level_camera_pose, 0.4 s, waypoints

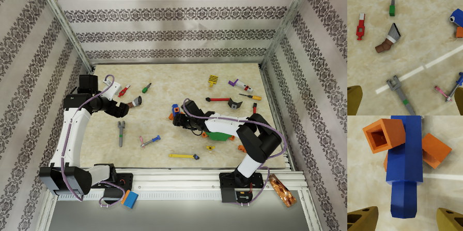R 19 900 457, -44 81 39, 88 47 0, 58. L -273 718 459, 27 83 49, 88 0 -48, 93. Camera 966, -2 87 49, 100 2 0
R505725364456581539588547500058 L432680365527583549588500452093

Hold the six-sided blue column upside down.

R502728367455580539587549501057
